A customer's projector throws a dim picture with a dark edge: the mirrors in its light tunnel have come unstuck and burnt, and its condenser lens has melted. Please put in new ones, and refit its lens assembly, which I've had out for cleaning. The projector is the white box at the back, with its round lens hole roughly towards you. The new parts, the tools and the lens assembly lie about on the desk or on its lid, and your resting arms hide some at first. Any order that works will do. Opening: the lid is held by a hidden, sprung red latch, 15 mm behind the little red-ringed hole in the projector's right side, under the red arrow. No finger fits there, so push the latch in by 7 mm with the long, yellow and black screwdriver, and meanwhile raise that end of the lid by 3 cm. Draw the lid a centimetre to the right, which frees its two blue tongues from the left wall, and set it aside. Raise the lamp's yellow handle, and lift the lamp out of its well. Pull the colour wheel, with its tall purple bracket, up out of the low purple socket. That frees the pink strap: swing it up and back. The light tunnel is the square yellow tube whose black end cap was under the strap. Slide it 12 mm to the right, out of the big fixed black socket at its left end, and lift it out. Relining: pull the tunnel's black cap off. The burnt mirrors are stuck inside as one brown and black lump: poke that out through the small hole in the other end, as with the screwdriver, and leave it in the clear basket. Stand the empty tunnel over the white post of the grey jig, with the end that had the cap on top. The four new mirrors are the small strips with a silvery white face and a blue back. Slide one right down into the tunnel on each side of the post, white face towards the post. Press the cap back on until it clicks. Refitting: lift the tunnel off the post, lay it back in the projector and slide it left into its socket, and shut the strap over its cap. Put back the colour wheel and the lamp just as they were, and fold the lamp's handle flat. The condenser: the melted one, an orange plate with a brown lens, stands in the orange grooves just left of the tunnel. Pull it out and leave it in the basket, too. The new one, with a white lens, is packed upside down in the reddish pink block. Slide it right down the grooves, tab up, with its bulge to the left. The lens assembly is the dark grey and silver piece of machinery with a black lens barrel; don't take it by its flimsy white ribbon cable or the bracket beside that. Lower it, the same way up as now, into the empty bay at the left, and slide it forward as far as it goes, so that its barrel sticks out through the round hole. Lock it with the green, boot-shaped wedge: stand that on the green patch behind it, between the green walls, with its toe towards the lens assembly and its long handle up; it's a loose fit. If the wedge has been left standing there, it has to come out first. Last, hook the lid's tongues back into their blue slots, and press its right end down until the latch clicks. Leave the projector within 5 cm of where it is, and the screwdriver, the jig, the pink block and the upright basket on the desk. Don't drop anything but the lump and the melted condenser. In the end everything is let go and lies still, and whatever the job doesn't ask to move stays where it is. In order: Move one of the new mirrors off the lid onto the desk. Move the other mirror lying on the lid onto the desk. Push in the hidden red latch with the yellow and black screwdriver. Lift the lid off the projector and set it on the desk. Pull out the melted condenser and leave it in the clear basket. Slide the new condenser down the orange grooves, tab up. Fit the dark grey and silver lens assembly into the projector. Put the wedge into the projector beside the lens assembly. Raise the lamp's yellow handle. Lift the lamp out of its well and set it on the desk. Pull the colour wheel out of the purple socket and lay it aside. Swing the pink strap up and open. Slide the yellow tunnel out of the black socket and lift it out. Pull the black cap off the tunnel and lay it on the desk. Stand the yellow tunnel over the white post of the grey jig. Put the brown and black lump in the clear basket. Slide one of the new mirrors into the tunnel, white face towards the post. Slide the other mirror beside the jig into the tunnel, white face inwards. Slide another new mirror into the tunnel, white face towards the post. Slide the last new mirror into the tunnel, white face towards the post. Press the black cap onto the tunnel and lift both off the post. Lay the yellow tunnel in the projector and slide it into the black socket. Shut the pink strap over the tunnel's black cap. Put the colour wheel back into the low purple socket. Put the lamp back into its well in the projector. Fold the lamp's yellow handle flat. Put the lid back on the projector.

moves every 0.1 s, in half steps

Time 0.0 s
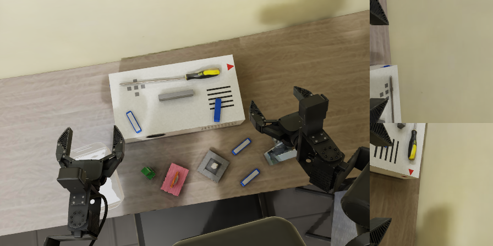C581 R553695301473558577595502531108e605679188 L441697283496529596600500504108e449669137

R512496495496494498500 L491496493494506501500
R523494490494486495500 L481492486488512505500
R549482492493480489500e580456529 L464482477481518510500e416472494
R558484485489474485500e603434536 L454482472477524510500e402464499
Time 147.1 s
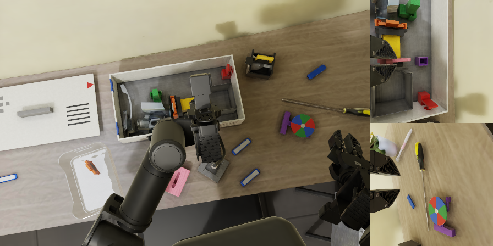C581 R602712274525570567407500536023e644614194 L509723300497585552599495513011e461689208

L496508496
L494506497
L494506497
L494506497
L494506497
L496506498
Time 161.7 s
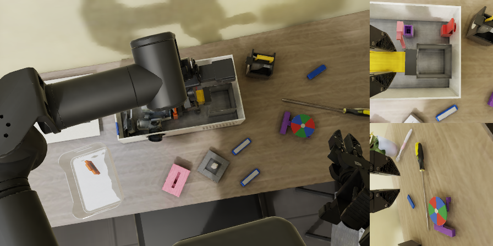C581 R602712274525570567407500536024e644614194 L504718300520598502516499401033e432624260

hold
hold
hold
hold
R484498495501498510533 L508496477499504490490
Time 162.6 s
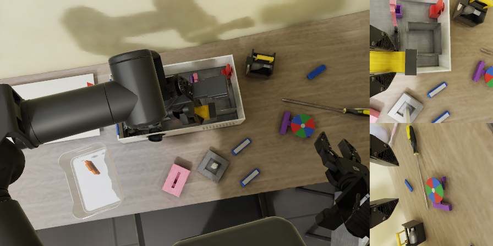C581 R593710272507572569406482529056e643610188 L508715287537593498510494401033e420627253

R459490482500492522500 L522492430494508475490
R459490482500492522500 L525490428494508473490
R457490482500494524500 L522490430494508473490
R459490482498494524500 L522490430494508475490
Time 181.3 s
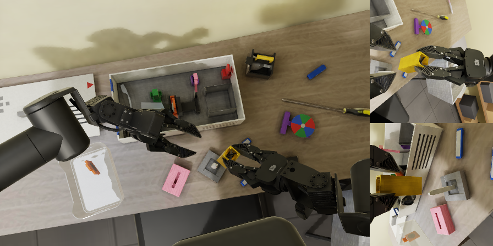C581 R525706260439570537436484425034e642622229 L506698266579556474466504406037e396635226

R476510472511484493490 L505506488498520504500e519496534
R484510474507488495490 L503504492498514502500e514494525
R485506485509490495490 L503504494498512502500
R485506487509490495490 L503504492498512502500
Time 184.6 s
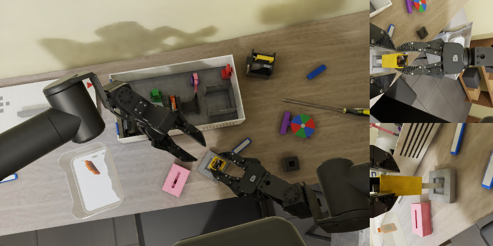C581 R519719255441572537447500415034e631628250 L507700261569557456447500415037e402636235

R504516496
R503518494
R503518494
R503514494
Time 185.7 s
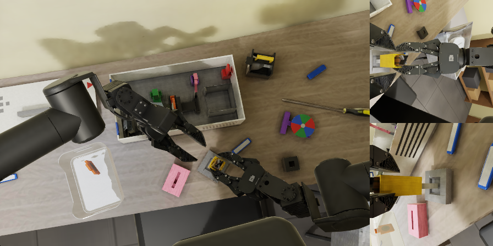C581 R520721255441572536447500415034e630630250 L507700261569557456447500415037e402636235

R502504496
R502504496
R502504496
R502504496
R502504496
R502504496
R502504496
R502502496
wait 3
L509506495
L517512490
L528522482
L532528477
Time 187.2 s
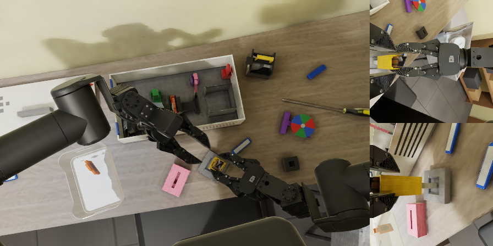C581 R520722255441572536447500415034e630630250 L511703260569558457447500415037e404638236

L532530475
L530526479
L524520482
L517516486
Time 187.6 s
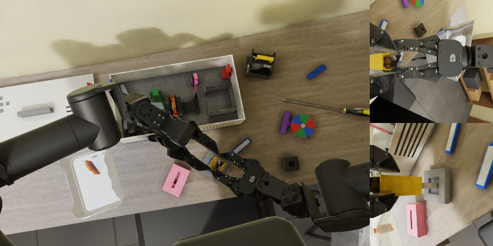C581 R520722255441572536447500415034e630630250 L517707256569557456447500416037e406641238

L515514489
L513512489
L511510491
L509510493
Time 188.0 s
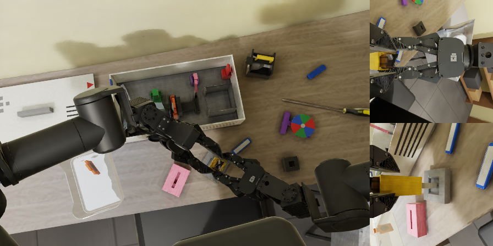C581 R520722255441572536447500415034e630630250 L519710254569557456446500416037e408642238

L511508493
L511510493
L509508493
L505506494498498500463
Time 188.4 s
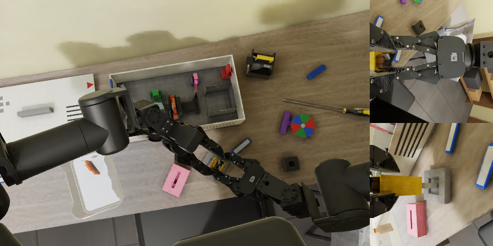C581 R520722255441572536447500415034e630630250 L521711253569557456447500415032e408643239

L502502498498498500463
L500502498500498500473
L500504498500500500478
L500504498500500500478
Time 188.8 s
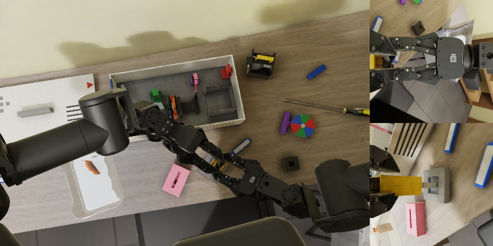C581 R520722254441573536447499415034e630630250 L521711253570557456447500415023e408643238

L500504498500500500478
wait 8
R500504502
R500508502
R500514502
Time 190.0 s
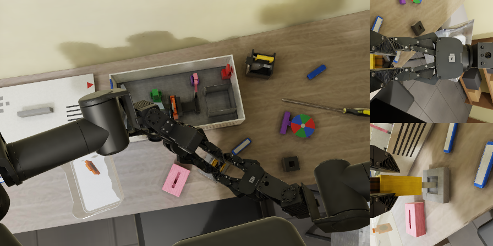C581 R520723255441573536447499415034e629630251 L521711253570557456447500415023e408643238

R500516502
R500514502
R500514500
R500514500
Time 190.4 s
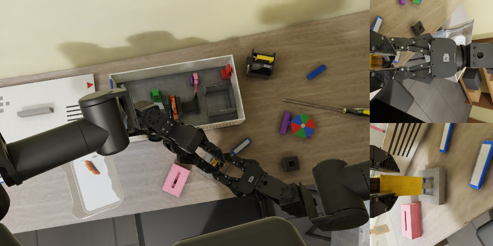C581 R520726255442573536447500415034e628632252 L521711253570557457447501415023e408643238

R500514498
R498514498
R498514498
R500514498
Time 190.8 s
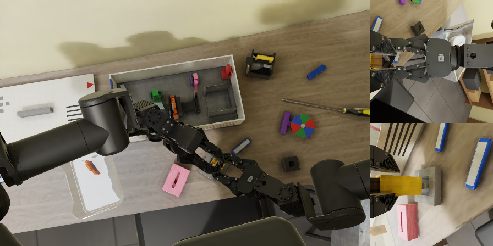C581 R520729255442573536447500415034e627633252 L521711253570557457447501415023e408643238

R500512498
R500514498
R498514496
R500514496
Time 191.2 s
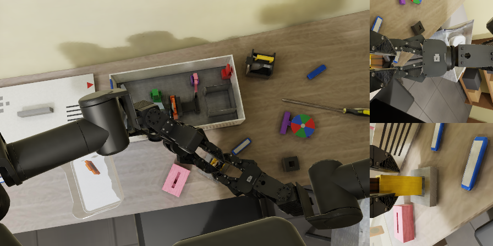C581 R520731255441572536447500415034e626634253 L521711253570557457447501415023e408643238

R500514498
R500514498
R498508496
R500506498
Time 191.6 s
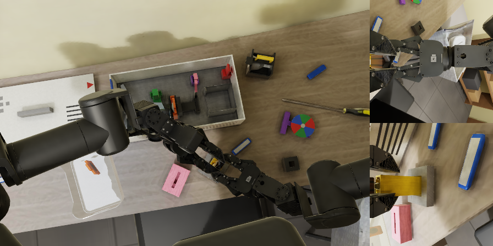C581 R520733255441572536447499415034e626636253 L521711253570557457447501415023e408643238

R502504498
R502504498
R502502498
R502502498
R502504498
R502504498
R502502498
hold
R502502498
R502502498
R502502498
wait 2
R502502498500498498514 L498490500
R502502498500498498513 L498478500
R507490495500500500511 L468474495500498502490
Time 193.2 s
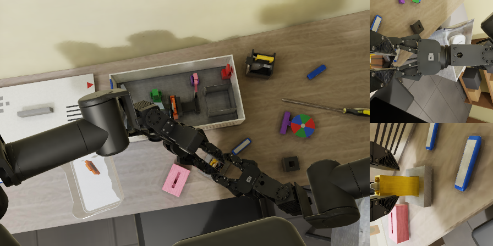C581 R521733255442573536448500415043e626635253 L520709252569557456447500415023e407642237

R509480493500500500505 L440476493502496504490
R509480493 L442486493501494506490
R513474491 L443492491504496504490
R519466488 L435496486504496504490
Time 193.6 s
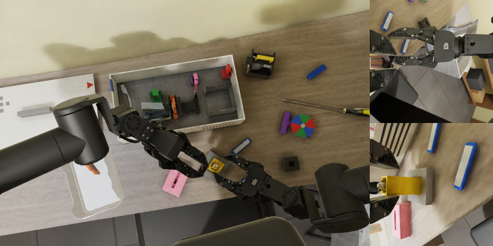C581 R524730252442574535448500415046e630632249 L508707250569560459449499414023e399637230

R521464486 L427498487503494506490
R511474495 L457496492
R510478497494506501486 L455496492502498502490
R512474497490508501486 L441496487502496504490
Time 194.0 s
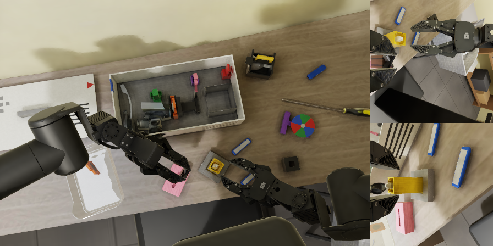C581 R528725250443575534446497416040e635628243 L497707248568563462451499413023e393634221

R516468497488510501489 L427498489501494506490
R508476501494506501500 L457496492
R505490507492508501500 L454496494504496502490
R508500505484512501500 L441496489504496504490
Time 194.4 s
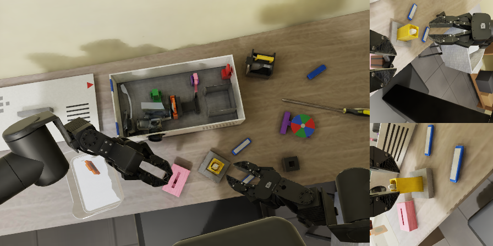C581 R530723249445578530441490420033e638625237 L485707246566566465454499411023e389630212

R509502511482516500500 L427498487503494506490
R505500512490510499500 L457496492
R503500510490508501500 L457498492502496502490
R507502509486512501500 L441498489502496504490
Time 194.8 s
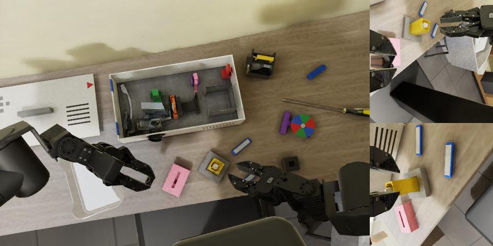C581 R532724249448582525434481427033e639625237 L474707243565568467456499410023e386627203

R511504513484514499500 L425500489501494506490
R505500511490508499500 L454496496
R505500512490510499500 L454498494504496504490
R507504509484514501500 L441498489504496504490
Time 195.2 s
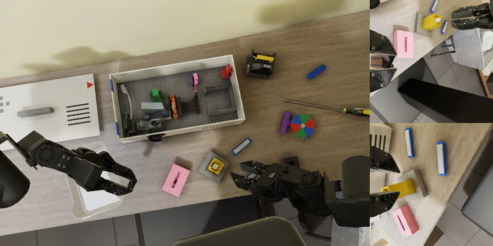C581 R534725250451585520428474435033e639624237 L463707241564571470458499409023e384625194

R511504513484514499500 L427498487504494504490
R507502511490508499500 L454498494
R505500512490508499500 L454498494502496504490
R507504509484512501500 L441498491502496504490
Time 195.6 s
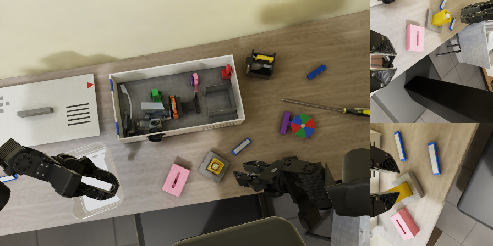C581 R536726250453587514423468444033e639623237 L452707238562573472460499408023e384623187

R509504513484514501500 L424498491503494506490
R507502511490510499500 L452498496504496504490
R509502511486512499500 L456510496504496504490
R513506509478518498500 L445522491504496504490
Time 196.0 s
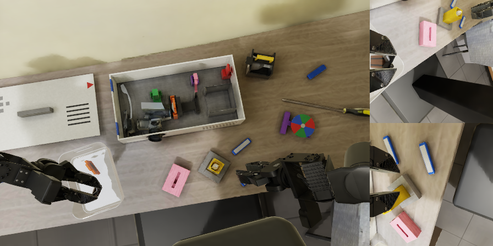C581 R538727250455589507418462457033e638623238 L441709237560576475462500408023e384621182

R509504515486514499500 L453520492502494504490
R509506513484512499500 L482538496
R513508509474518498500 L498558502
R511504515486512499500 L500542496
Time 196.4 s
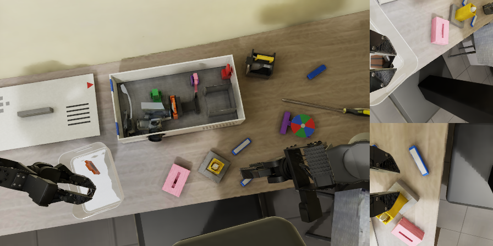C581 R541728251456590498414457472033e638622239 L437717236560577477464500407023e384623184

R511504515486512499500 L500544498
R513506507476518498500 L502560502
R511506515486514499500 L502544496
R511506513484514499500 L500514498
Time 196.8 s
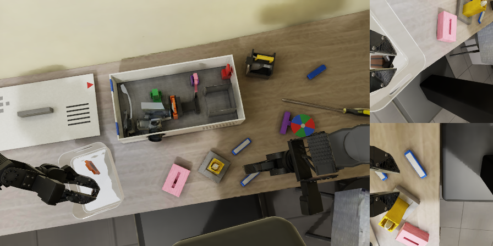C581 R543730251457589490411455487033e637622241 L437726235560577477464500407023e384625188

R513508507474520498500e488492523
R517512514472522497500 L502498502
R521512514472520497500 L502496502
R521512512470520497500 L502496502
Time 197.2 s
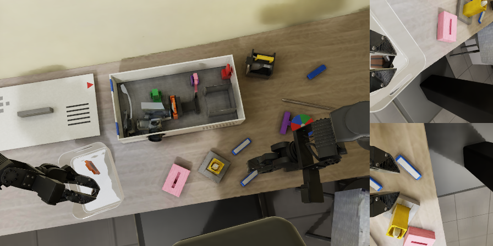C581 R546731252455586477411456511033e634621245 L437726235560577477464500407023e384625189

R521514512470522495500
R521516508470522495500
R522516506470522495500
R522516506470522497500
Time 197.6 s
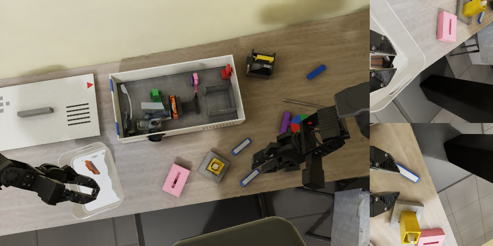C581 R550733254451580466414463535033e631622250 L437726235560577477464500407023e384625189

R524516506470522497500
R524516506468522495500
R524516504468520495500
R524518504470520495500
